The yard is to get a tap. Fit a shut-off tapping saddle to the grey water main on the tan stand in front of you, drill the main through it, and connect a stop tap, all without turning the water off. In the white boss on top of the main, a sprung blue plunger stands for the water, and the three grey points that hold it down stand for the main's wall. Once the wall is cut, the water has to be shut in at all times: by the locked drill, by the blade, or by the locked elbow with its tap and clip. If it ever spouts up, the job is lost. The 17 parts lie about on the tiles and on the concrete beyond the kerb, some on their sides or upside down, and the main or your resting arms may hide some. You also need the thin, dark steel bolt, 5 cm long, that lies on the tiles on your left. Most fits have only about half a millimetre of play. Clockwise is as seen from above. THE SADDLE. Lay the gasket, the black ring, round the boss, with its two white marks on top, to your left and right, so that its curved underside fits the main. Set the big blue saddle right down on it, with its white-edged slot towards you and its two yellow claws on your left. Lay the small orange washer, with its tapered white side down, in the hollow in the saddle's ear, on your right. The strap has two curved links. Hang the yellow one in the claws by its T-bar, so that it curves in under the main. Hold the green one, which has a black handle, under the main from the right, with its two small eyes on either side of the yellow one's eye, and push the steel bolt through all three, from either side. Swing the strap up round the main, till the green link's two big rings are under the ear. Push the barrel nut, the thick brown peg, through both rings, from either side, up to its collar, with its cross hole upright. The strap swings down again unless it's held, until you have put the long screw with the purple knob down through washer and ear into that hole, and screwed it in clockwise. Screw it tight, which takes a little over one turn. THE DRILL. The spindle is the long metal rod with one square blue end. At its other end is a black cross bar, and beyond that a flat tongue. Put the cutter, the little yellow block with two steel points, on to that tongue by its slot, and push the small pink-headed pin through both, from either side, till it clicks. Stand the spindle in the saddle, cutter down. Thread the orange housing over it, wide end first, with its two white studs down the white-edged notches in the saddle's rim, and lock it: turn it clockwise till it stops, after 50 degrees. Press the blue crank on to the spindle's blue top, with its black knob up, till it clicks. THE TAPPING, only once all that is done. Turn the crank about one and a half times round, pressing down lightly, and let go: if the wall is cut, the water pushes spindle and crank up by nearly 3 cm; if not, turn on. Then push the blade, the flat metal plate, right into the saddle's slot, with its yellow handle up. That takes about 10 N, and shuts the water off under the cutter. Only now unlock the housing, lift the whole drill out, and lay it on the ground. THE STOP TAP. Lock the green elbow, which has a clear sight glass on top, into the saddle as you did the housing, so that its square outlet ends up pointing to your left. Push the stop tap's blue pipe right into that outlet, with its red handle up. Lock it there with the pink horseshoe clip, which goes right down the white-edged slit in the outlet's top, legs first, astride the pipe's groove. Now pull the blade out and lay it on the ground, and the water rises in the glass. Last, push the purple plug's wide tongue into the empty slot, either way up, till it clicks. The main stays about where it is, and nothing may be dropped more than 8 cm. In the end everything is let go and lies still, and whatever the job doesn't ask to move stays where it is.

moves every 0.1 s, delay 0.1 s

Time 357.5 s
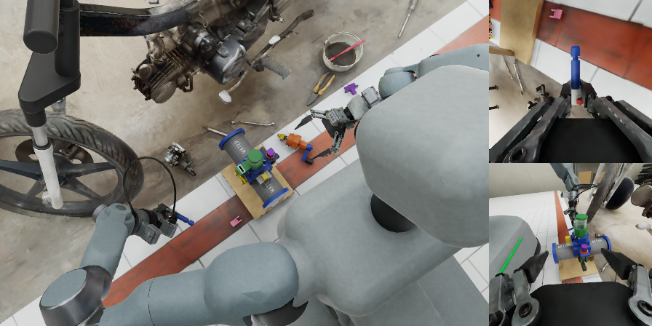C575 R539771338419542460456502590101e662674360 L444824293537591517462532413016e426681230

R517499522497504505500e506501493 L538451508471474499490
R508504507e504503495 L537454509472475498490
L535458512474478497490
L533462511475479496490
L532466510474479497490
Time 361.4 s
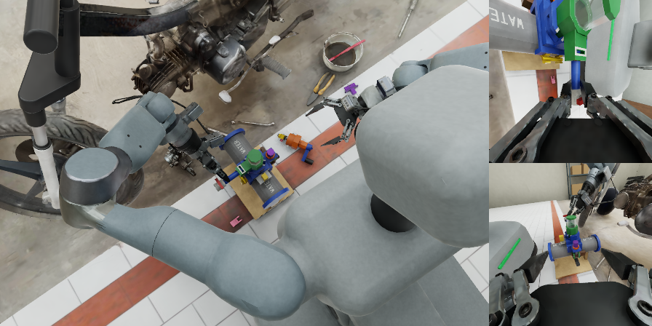C575 R545770346414535462461503592101e664673357 L486783313558569457542429443016e430668282

L505500503e506491513
L505500504e507489515
L502500502
L503500502
L503500501
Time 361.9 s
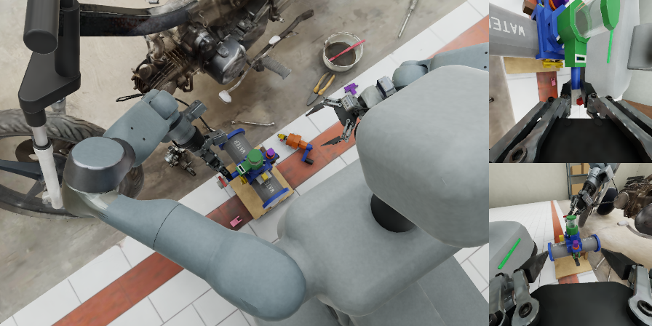C575 R545770346414535462461503592101e664673357 L488783314558569457542429443016e432665286

L502500501e503496506
L502500501e503496506
L502500501
L502500501
L502500501
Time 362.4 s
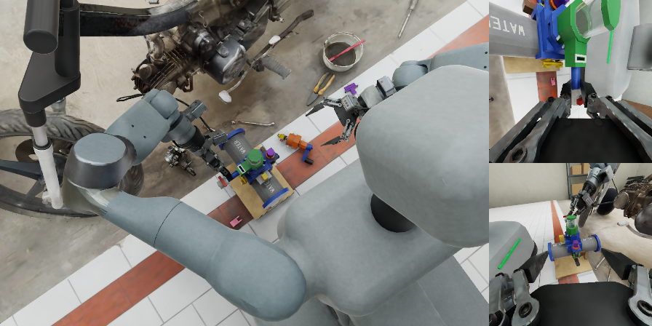C575 R545770346414535462461503592101e664673357 L488783314558569457542429443016e433664288

L502500501
L502500501
L502500501
L502499501
L502499501
L502500501
L502500501
L501501501
L500502500
L501502500500500500518
L501502500500500500518e502497504
L501501500500500500515e502497504
L497500498499500501505
L497500499
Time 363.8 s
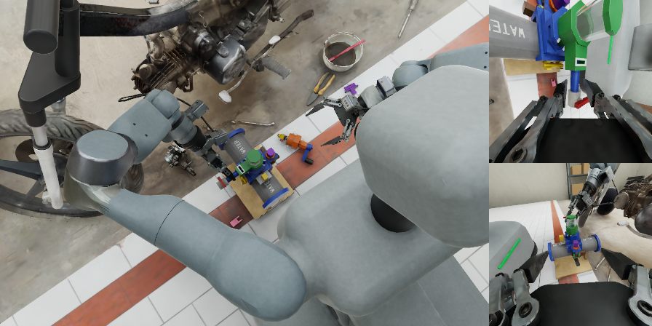C575 R545770346414535462461503592101e664673357 L489784315558569457542430443032e433664289

L498500499
L499500499
L499500498
L499500498
L499500498
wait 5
R513520515512491491460 L496495502505500503500
R527540530523483483460 L493490505510499507500
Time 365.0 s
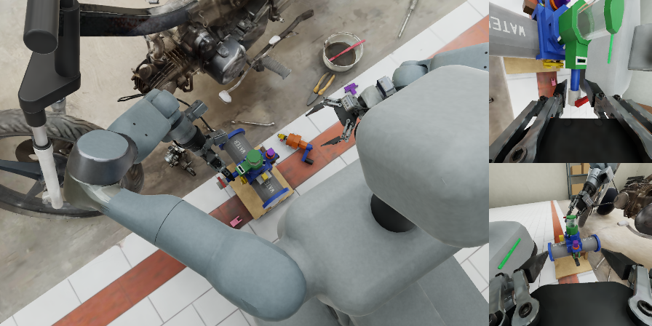C575 R547772345417539460457501590096e664673358 L488784314557571457543431443032e433662287

R530542546526480482469 L492482506513499508500
R532541544523478482488 L494477506514500508500
R532540545521477484500 L492472501516500510500e489459462
R533539545519477484500 L490469497518499511500e490456454
R534539546518475485500e479521514 L491469491518506510500
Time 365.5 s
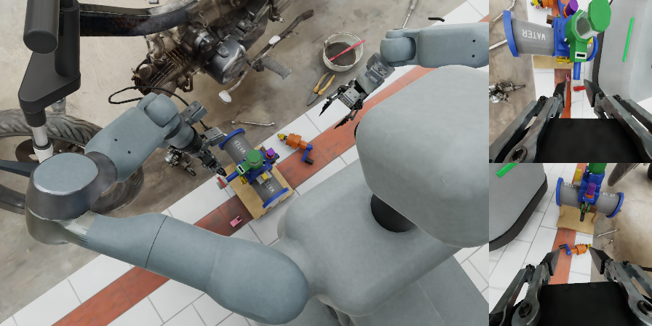C575 R565795364453578457423487562060e658676363 L482775317543588479556456429032e427648272

R534538545516474487500e478523513 L494471489517513509500
R533537544514474489500 L503477494517524506528
R536538544514472490500 L508484496516533504528
R535537546513471492500 L510492493514534504519
R536537545512471494500 L510497491513533504505
